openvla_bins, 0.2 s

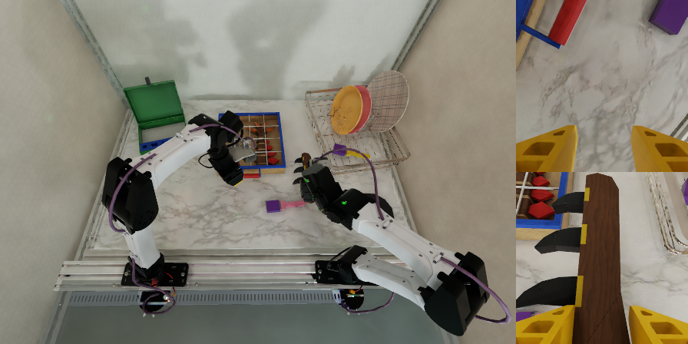R 178 37 800, -2 -25 97, 100 -6 1, 34. L -82 17 819, 23 55 80, 53 62 -58, 35. Camera 854, 2 -51 -86

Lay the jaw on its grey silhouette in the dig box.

127 129 128 127 126 128 0 138 125 132 155 140 160 98
